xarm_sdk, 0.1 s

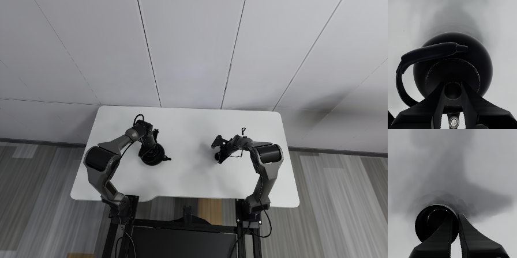R 296 -182 23, 12 28 -95, 88 -48 -3, 7. L 276 201 105, -1 2 -100, 92 -40 -2, 21. Camera -158 -24 1092, 50 0 -87, 3 -100 2
right.set_servo_cartesian([296.5, -181.8, 23.1, -178.4, -17.5, 60.8])
right.set_gripper_position(61)
left.set_servo_cartesian([275.6, 201.4, 105.1, -178.9, -0.7, 66.3])
left.set_gripper_position(179)

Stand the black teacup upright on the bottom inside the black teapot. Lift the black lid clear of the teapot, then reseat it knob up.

right.set_servo_cartesian([297.0, -179.8, 45.5, -178.9, -17.5, 61.0])
right.set_gripper_position(0)
left.set_servo_cartesian([274.0, 203.0, 122.8, -178.3, -0.2, 67.3])
left.set_gripper_position(45)
